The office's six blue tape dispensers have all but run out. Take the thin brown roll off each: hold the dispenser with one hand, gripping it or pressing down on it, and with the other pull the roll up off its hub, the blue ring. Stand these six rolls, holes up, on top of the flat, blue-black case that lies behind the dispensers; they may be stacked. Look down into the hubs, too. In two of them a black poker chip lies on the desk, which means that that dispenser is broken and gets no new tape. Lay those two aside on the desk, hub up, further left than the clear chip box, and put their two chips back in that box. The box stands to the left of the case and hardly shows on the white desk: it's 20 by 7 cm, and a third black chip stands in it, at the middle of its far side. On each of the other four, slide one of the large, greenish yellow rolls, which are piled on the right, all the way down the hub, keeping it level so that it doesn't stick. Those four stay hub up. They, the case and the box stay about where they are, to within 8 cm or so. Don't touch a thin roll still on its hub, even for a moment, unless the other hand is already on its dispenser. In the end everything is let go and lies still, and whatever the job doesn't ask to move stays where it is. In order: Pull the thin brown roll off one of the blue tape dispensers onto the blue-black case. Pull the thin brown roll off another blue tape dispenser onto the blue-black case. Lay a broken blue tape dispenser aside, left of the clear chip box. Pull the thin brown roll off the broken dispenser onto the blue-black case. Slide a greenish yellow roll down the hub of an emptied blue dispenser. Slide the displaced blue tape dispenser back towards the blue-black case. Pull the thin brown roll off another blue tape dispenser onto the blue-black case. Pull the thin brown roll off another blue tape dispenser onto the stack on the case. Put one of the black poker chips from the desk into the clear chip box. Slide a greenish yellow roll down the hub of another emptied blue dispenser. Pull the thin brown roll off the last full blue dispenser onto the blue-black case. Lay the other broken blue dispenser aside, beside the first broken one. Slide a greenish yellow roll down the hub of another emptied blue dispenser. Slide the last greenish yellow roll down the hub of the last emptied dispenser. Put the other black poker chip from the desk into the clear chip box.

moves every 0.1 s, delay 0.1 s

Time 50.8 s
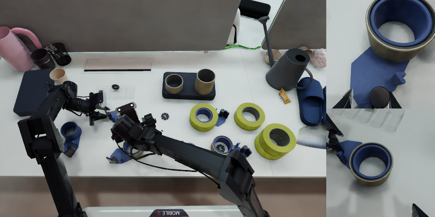C559 R461682341472568568592498539087 L431704363570571513519499402038

R492528519 L499502499
R490533524 L499502499
R487535525 L499502499
R486534525 L499502499
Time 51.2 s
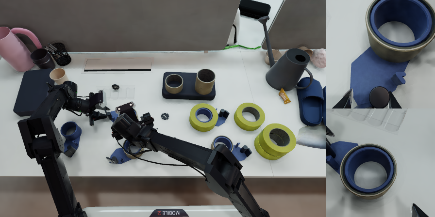C559 R458695350474568569593497538087 L431704363570571513519499402038

R486526524 L499502499
R487520523 L499502499
R489509519 L499502499
R492505515 L499502499
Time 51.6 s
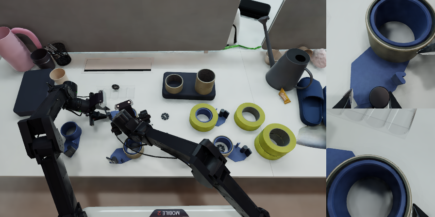C559 R453703359473567569593498538087 L431704363570571513519499402038

R495502507 L499502499
R498502501 L499502500
R500502497498499499483 L499502500
R500502497498499500483 L499502499
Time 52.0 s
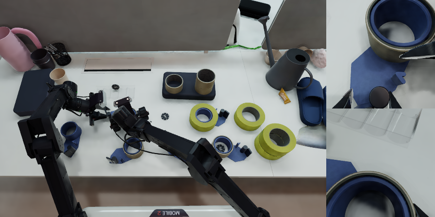C559 R452703361473567569592498538084 L431704363570571513519499402038

R499502497498499500487
R499502497498499500487 L499502499
R499502498499499500487 L499502499
R499490498 L499502500
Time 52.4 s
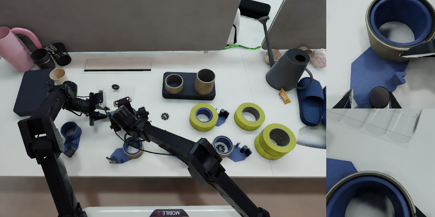C559 R452703361473568569592498538084 L431704363570571513519499402038

R500478498 L499502500
R500464498 L499502500
R499455498 L499502500
R511451503 L499502500
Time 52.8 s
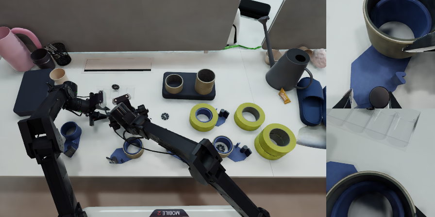C559 R452695361473569567592498539084 L432704363570570512518499402038

R523453508 L499502501
R546465517 L499502501500499502523
R562477525 L499502501500499502523
R568482530 L499501501500499501518
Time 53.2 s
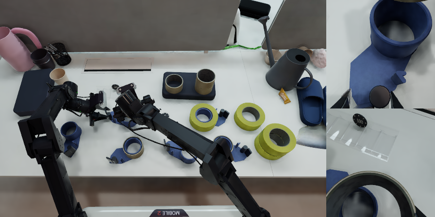C559 R466683365474570566592498539084 L431707362567573511519497402056

R565480530 L502492504502500497500
R563478527503498502490 L499479503503500497500
R562478526503498502490 L495469500502500497500
R560479525503498501490 L491461487
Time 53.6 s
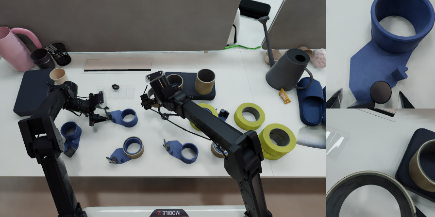C559 R492678376473570566592499539084 L429703363568573511520497402058

R559481525 L491456476502502497500
R546484520 L497465453502504496495
R535488514 L504476435501505494495
R517492506 L506481427501505494492
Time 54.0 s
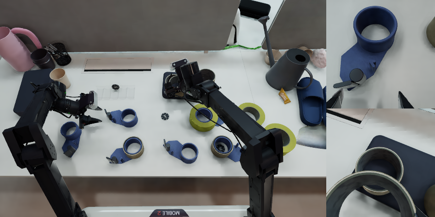C559 R512674385473569567592499538084 L427691347570571510517497401055

R505493501 L506481429503505494495
R499494499 L505482433503505495493
R499494499 L506483435503506495495
R500494500 L505486448503505495495
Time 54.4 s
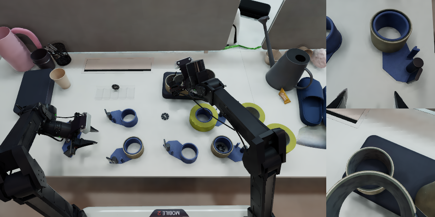C559 R513674385472569567592499539084 L429685320574567507511498401046

R500494500 L505488459502504495500
R499495501 L503493478501502497500
R500497501 L503495491
R500498501 L502498498
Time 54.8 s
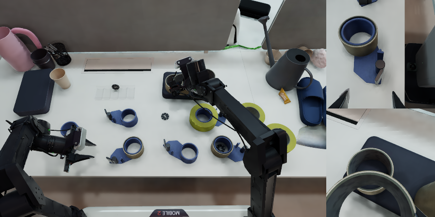C559 R513673385472569567592499539084 L430682310576564506508499400044

R500498501 L502498499
L502498499
L502498499
L501498499
L501498500
